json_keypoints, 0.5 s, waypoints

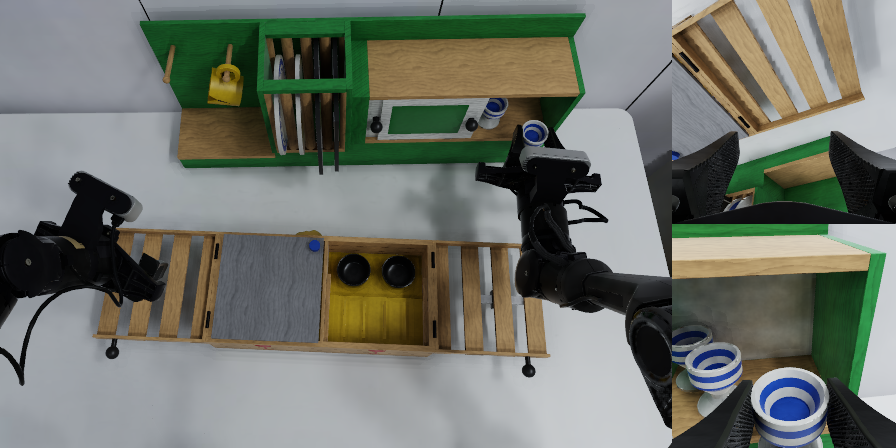R 500 -301 140, 98 -15 -15, -16 -99 0, 38. L 340 247 161, 32 -19 -93, 51 86 0, 70. Camera 137 -3 799, 35 -1 -94, -5 -100 0
{"right": {"points": [383.1, -282.8, 157.7, 504.9, -272.9, 140.3, 495.9, -329.7, 140.2]}, "left": {"points": [301.5, 269.7, 272.3, 363.1, 285.6, 161.0, 317.3, 207.8, 161.1]}}

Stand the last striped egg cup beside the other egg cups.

{"right": {"points": [435.7, -292.8, 158.4, 555.4, -286.8, 134.5, 548.6, -332.7, 134.0]}, "left": {"points": [301.6, 270.5, 271.6, 363.0, 286.0, 160.3, 317.3, 208.8, 160.4]}}
